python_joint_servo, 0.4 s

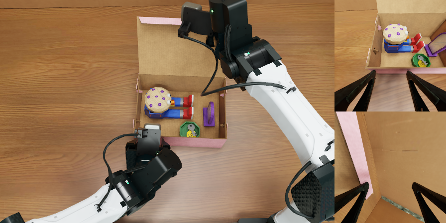R joints 25 102 92 -20 25 -76, 506 -104 309, 89 -7 -44, 44 -3 90, 88. L joints -54 72 26 -7 -36 -37, 240 80 88, 76 -6 -65, -9 -100 -1, 61. Camera 23 42 902, 35 -1 -94, -3 -100 0
right.servo_j([0.431, 1.780, 1.614, -0.355, 0.435, -1.333])
right.gripper.move(0.088)
left.servo_j([-0.947, 1.261, 0.449, -0.123, -0.620, -0.648])
left.gripper.move(0.061)

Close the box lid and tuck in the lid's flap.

right.servo_j([0.442, 1.758, 1.598, -0.377, 0.430, -1.323])
left.gripper.move(0.060)
